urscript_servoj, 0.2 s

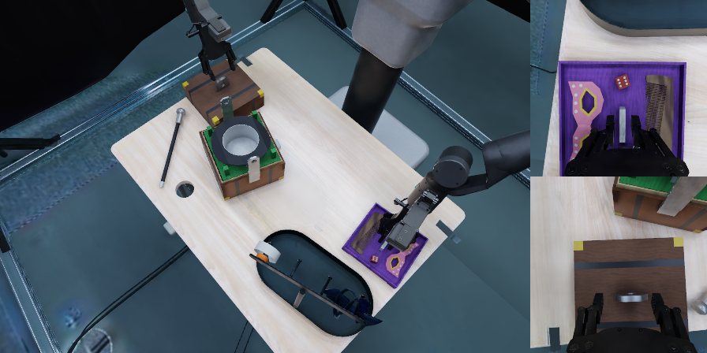R joints 62 76 -83 -102 27 17 55, 347 -266 125, 6 47 -88, 99 -11 0, 57. L joints -68 78 115 -114 -111 7 40, 346 350 30, 42 6 -91, 14 -99 0, 20. Camera 731 332 879, -30 -33 -90, -74 67 0
servoj([1.0744, 1.3254, -1.4564, -1.7754, 0.4752, 0.2941, 0.9594]) # right
rq_move(54) # right
servoj([-1.1898, 1.3573, 2.0129, -1.9838, -1.9302, 0.1167, 0.6920]) # left
rq_move(184) # left

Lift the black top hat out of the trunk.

servoj([1.0793, 1.3337, -1.4496, -1.9007, 0.4817, 0.4065, 0.8962]) # right
rq_move(53) # right
servoj([-1.2067, 1.3861, 2.0040, -2.0123, -1.9353, 0.1364, 0.7029]) # left
rq_move(180) # left
